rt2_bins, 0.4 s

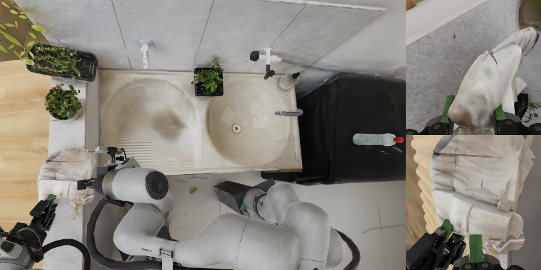R 397 328 361, 24 67 -70, -24 -66 -72, 0. L 390 469 281, 68 -43 -59, 50 -33 80, 40. Camera 351 62 1170, 7 -20 -98, -37 -92 16

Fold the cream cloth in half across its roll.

0 128 128 128 128 128 128 254 125 119 118 137 127 125 223
